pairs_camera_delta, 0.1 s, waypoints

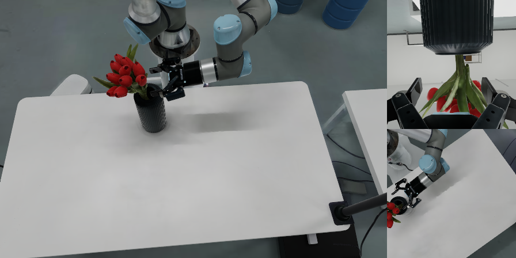R -136 -148 885, -98 18 11, 10 87 -47, 87. Camera 976, 1 -44 -90

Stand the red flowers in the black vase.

position x=+48 y=-18 z=-19 rotation rx=-0.2 ry=-0.2 rz=-0.2 grip=+1
